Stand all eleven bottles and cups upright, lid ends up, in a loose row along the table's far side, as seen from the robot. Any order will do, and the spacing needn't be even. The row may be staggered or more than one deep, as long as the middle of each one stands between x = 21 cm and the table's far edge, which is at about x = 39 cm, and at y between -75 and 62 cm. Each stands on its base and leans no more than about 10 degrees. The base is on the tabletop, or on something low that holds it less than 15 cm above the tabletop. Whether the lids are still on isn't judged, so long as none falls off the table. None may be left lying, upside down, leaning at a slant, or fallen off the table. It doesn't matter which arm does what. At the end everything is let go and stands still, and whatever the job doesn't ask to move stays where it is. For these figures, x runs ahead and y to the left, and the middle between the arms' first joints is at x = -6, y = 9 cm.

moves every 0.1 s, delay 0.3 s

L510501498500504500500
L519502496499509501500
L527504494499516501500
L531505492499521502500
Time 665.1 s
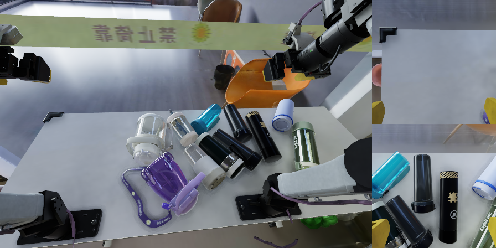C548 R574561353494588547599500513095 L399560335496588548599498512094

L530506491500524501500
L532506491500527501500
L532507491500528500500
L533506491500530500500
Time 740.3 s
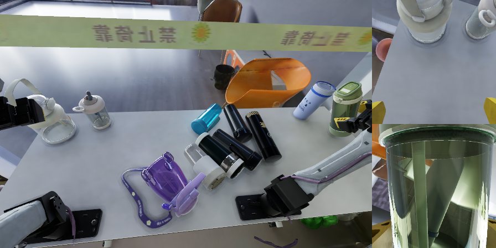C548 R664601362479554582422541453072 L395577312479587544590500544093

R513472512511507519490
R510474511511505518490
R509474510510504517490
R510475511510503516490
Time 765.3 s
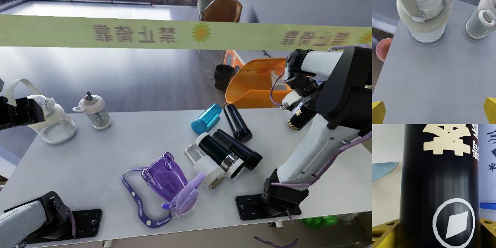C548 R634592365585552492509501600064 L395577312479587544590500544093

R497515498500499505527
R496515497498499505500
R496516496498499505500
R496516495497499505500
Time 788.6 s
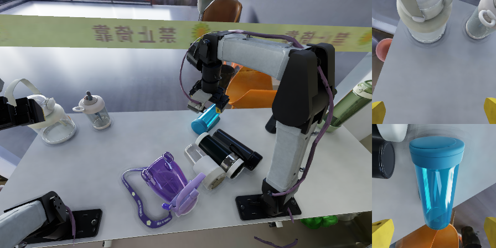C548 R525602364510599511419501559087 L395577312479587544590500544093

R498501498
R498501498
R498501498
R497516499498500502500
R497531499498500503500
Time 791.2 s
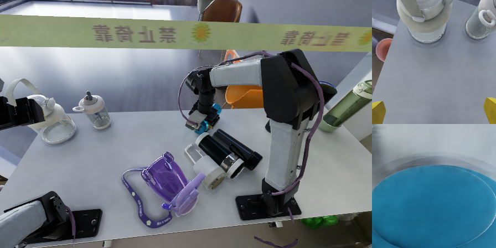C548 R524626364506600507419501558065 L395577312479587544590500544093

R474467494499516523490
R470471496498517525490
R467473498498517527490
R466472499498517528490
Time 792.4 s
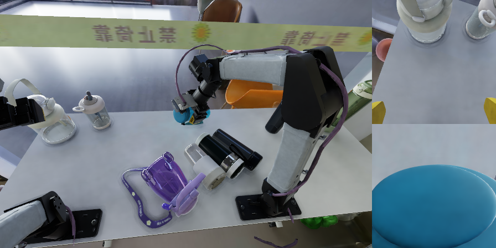C548 R501611360453588503453472584065 L395577312479587544590500544093

R465459508494510534490
R466457510494509534490
R468456511493508534490
R470455511492506533490
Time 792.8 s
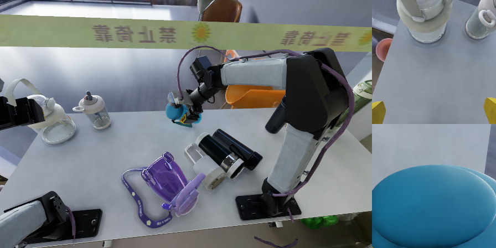C548 R493609359434575502470471591065 L395577312479587544590500544093

R473455511491505533490
R476456512490503532490
R480459511488502531490
R483463510486499529490
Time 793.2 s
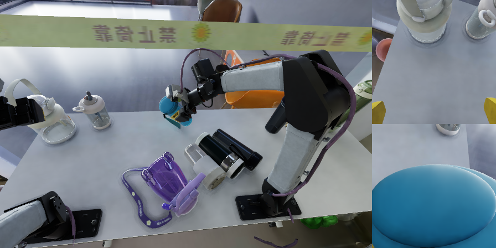C548 R485603361415553501487477596065 L395577312479587544590500544093

R487465507485497528490
R491471505487495524490
R495476502490494521490
R497480501493494518490
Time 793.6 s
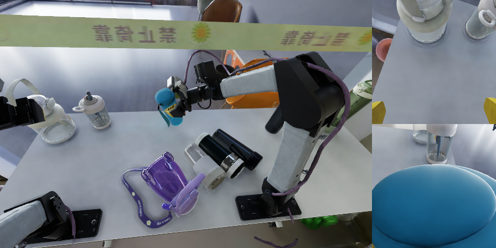C548 R481600363406535497493490599065 L395577312479587544590500544093

R498481500497495514490
R499480501501496510490
R499478502504497508490
R500480502505498506490
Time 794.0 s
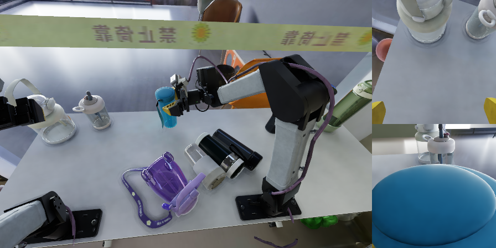C548 R480600364403521491491503600065 L395577312479587544590500544093

R500482503504499505490
R500483503504499505490
R500483503504499505490
R500483503505499505490
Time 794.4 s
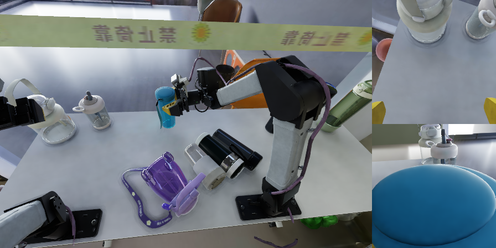C548 R480599363402518489490503599065 L395577312479587544590500544093

R500484503505499505490
R500484503505499505490
R501484503505499504490
R501485503504499504490
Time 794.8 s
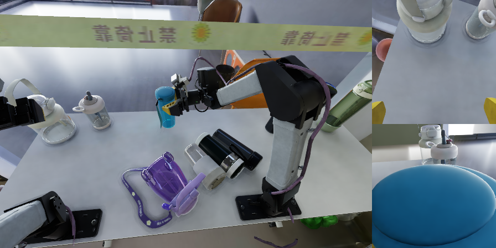C548 R480598363402518489490503599065 L395577312479587544590500544093

R501485503504499504490
R501485503504499504490
R501485503504499504490
R501485503504500504490
R500486503504500504490
R500486503504500504490
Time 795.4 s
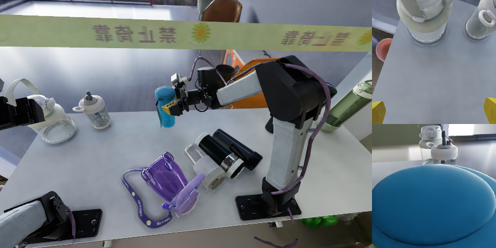C548 R480598363402517489489503599065 L395577312479587544590500544093

R500487503504500503490
R500488502504500503490
R500488502504500503490
R500488502504500503490
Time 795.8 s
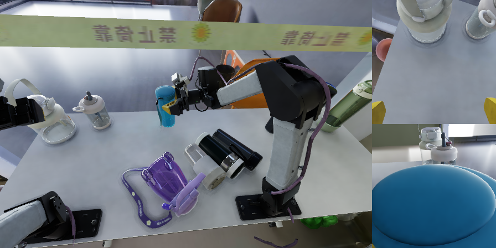C548 R480598363402517489489502599065 L395577312479587544590500544093

R500488502504500503490
R500488502504500503490
R500488502504500503490
R500489502503500503490
R500490501502499502490
R500492501
R500493501
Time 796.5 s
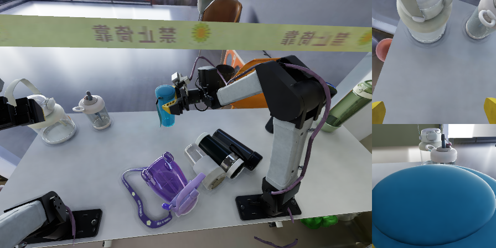C548 R480597364402516490490500599065 L395577312479587544590500544093

R500493501
R500493501
R500493502
R500501502502501501490
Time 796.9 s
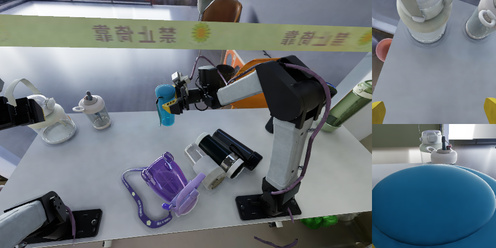C548 R480596364402515489489500599065 L395577312479587544590500544093

R500508503
R500513503
R500519503
R500521502
R501518502
R501516502498501499490
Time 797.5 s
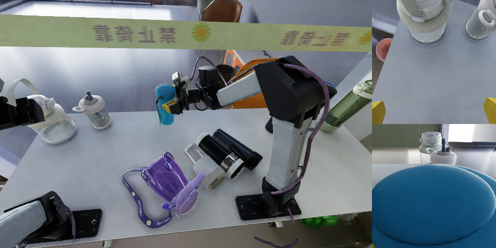C548 R480598364402514489489497599065 L395577312479587544590500544093

R501516501
R501514501498501499531
R501512501498501499531
R501509501498501499527
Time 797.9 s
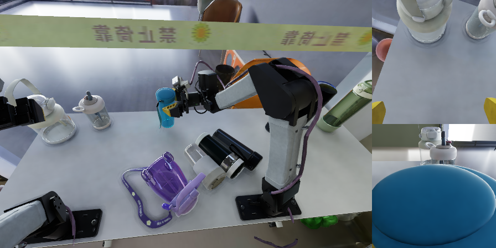C548 R480601364402514489489498599065 L395577312479587544590500544093

R501509501497501498500
R501511500496501498500
R501511500496501498500
R501511500496501498500
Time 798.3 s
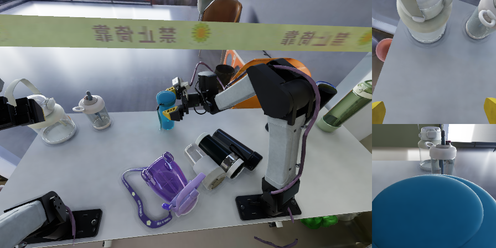C548 R480602364401513490489497599094 L395577312479587544590500544093

R515511501496501497500
R529511503495501497500
R541507502495502496500
R546499499497501496500
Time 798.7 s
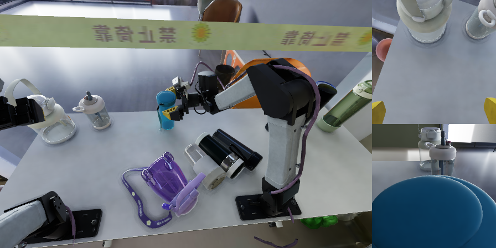C548 R481602365401513490490498599094 L395577312479587544590500544093

R538492494
R530490480503498494500
R525496467504498491500
R521500454504498486500
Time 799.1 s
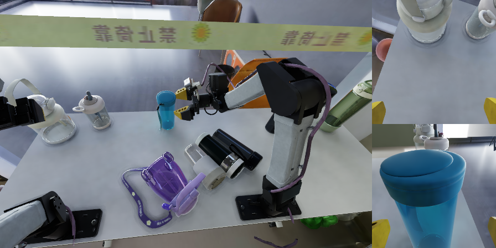C548 R494602368401515494494499600094 L395577312479587544590500544093

R518503451505497484500
R512509459503498485500
R509513457502496483500
R506515452501494482500
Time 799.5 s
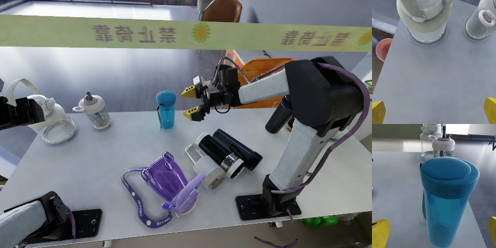C548 R501596359403523494492491599094 L395577312479587544590500544093

R506512449501493481500
R507507447502491481500
R508506446502490480500
R508507449501490481500
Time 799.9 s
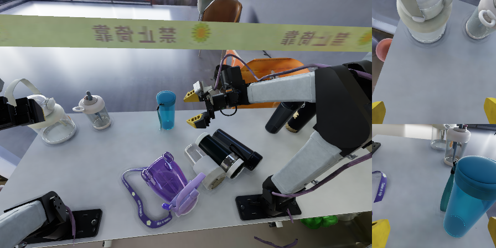C548 R502596347407535492486486598094 L395577312479587544590500544093

R509503450501489481462
R511499451502489481462
R511496456502489482480
R514492456502488482500
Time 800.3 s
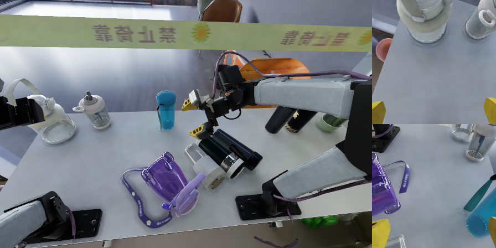C548 R502595333414549484474484595077 L395577312479587544590500544093

R517491455502487480500
R518493460501488482500
R522491458501487481500
R527490457501486480500
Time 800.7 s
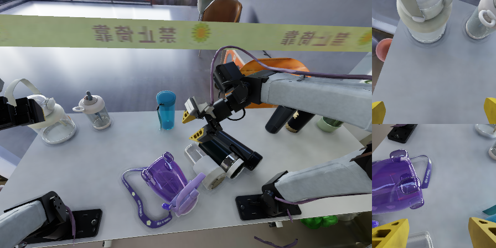C548 R503591321423560478461484591057 L395577312479587544590500544093

R525491461501488482500
R527491463500488483500
R528494467500489483500
R527494469500489484500
